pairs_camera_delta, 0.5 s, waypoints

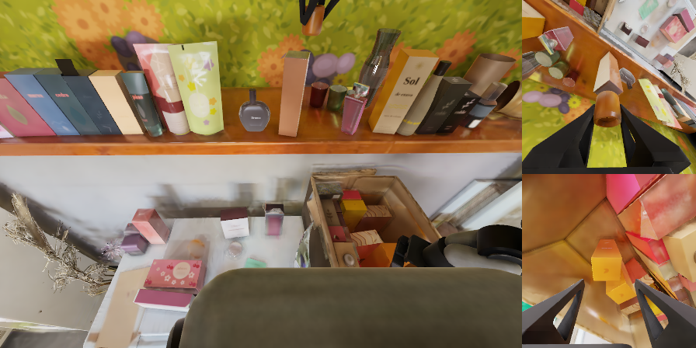R 339 229 440, -1 69 72, -80 -44 41, 78. L 96 -290 360, -12 51 85, -86 37 -35, 36. Base. Camera 671, 0 -69 -72

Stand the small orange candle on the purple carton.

R: position x=+1 y=+1 z=+0 rotation rx=+0.1 ry=+0.1 rz=-0.2 grip=+1 | L: position x=-8 y=-4 z=+11 rotation rx=+0.1 ry=-0.4 rz=+0.6 grip=-6 | base forward=+0 left=+0 turn_left=+0.0
